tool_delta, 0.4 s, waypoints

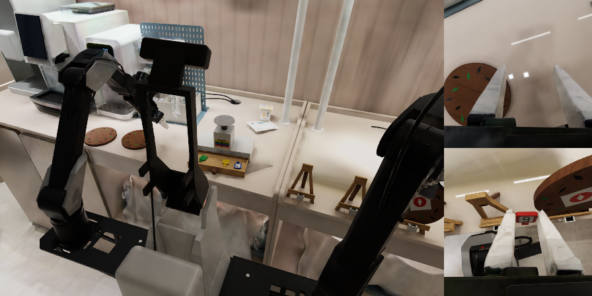R 459 513 521, 18 82 55, 86 14 -49, 25. L -245 558 924, 32 85 42, 77 2 -63, 58. Camera 652, 0 59 81, 100 0 0

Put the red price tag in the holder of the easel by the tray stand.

R477590530497508478494 L485393545513482471507
